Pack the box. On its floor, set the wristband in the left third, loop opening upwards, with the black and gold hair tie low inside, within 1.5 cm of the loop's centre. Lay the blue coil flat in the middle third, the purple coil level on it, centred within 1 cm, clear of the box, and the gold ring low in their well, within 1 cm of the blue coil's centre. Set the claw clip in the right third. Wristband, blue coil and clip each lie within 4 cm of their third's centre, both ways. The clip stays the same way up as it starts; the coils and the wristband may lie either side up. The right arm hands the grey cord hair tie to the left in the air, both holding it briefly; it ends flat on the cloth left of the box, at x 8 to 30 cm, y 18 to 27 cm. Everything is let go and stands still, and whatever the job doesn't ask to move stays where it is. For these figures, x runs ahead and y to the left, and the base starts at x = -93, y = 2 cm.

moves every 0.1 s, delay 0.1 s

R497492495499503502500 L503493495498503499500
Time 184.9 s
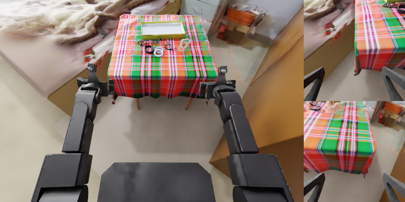C560 R578630355507552585599488499099e583607237 L445626356493550586599512501099e439606237

R495485490497506503500 L507487490496507497500
R486467485498510506500 L509470485496511496500
R482460478497514508500 L508464479495514496500
R482459479499513509500 L507462480496513497500
R485462483500511507500 L504466482497511498500
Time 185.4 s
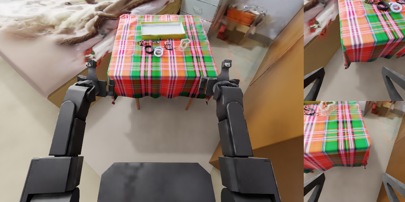C560 R574619348516560578598496483099e576608236 L452619350513560579598502483099e434605236

R495478490500506503500 L502477490500506499500
R496490497e500500499 L497488496
R501499498e505500499 L498497498
R501501499 L498498498
R501501499 L498498498
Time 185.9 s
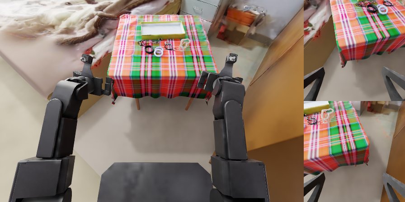C560 R572611345519561577597502475099e569609236 L453613347520561576597500475099e430604235

R501501499 L498498498
R502501499 L498498498
R501501499 L498498498
R501501499 L498499498
R501501499 L498499498
R501501499
R501501499
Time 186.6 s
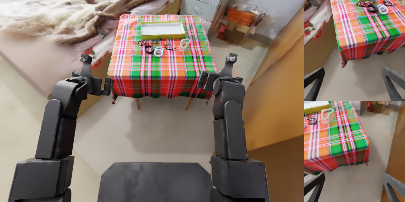C560 R572611345519561577597501475099e569609236 L453612346520561577597500475099e429604235

R502501499
R502501498 B505500499
R501501499 B510500499
B515500500
B519500500
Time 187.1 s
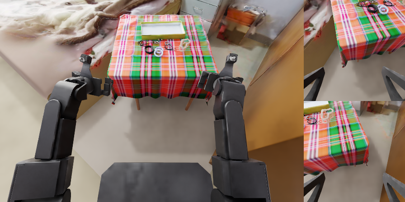C560 R572611346520561577597501475099e570609236 L453612346519561577597500475099e429604235

B520500500
B521500500
B521500500
B521500500
B521500500
